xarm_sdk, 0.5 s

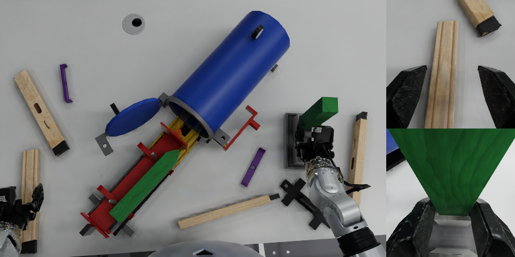R 301 -255 63, 87 -7 -50, -8 -100 0, 33. L 183 376 54, 73 5 -68, 9 -100 1, 54. Camera 123 12 839, 23 -1 -97, -4 -100 0
right.set_servo_cartesian([301.0, -255.2, 63.1, 180.0, -60.2, -4.7])
right.set_gripper_position(339)
left.set_servo_cartesian([182.6, 375.7, 54.4, 178.9, -46.8, 5.8])
left.set_gripper_position(562)

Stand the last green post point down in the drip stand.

right.set_servo_cartesian([302.2, -253.9, 64.1, 180.4, -60.5, -4.9])
right.set_gripper_position(449)
left.set_servo_cartesian([174.6, 379.5, 50.5, 179.8, -45.0, 5.3])
left.set_gripper_position(573)
